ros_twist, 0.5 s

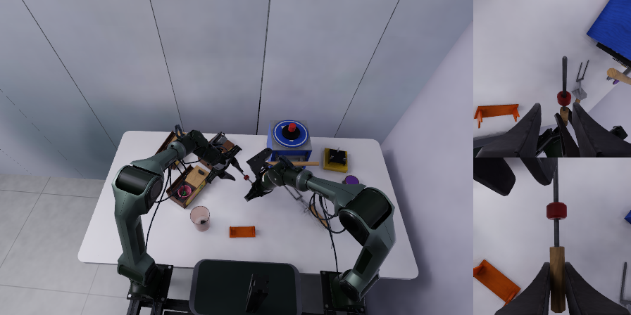R 303 -34 119, 23 23 -95, 69 -73 0, 14. L 350 49 144, -2 -62 -79, 58 -65 49, 35. Camera -146 17 981, 56 3 -83, 5 -100 0

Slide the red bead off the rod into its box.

right_twist: {linear: {x: 0.000, y: 0.000, z: 0.000}, angular: {x: 0.00, y: 0.00, z: 0.00}}
right_gripper: {position: 0.000}
left_twist: {linear: {x: -0.003, y: 0.001, z: -0.001}, angular: {x: 0.02, y: 0.01, z: -0.01}}
left_gripper: {position: 0.036}
